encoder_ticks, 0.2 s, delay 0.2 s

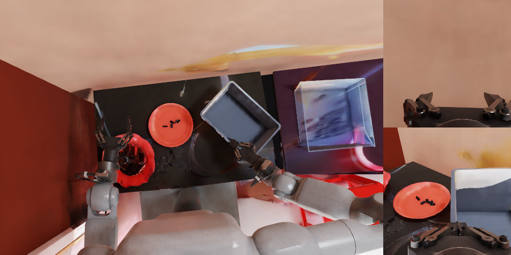R joints -39 7 -67 113 45 25 15, 301 -202 153, 63 56 -54, 66 -75 -1, 3. L joints 98 -74 -34 -129 -10 17 2, 418 210 319, 96 -15 -26, -16 -99 -1, 89. Camera 273 -44 1408, 7 -1 -100, -10 -99 0
1610,2132,1291,3338,2564,2331,2222,3,3160,1202,1662,578,1929,2244,2072,89

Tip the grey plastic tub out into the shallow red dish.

1654,2142,1316,3246,2559,2321,2059,0,3160,1202,1662,578,1929,2244,2072,89
